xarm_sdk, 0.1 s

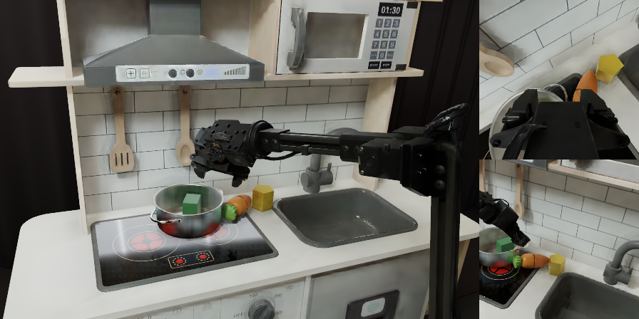R 420 80 91, 66 -29 -69, -54 -82 -17, 51. Camera -188 336 384, 84 -40 -37, -42 -91 4
arm.set_servo_cartesian([420.3, 79.9, 91.2, -166.0, -44.7, -43.1])
arm.set_gripper_position(834)

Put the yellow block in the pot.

arm.set_servo_cartesian([422.1, 48.8, 86.5, -166.6, -40.0, -46.3])
arm.set_gripper_position(843)
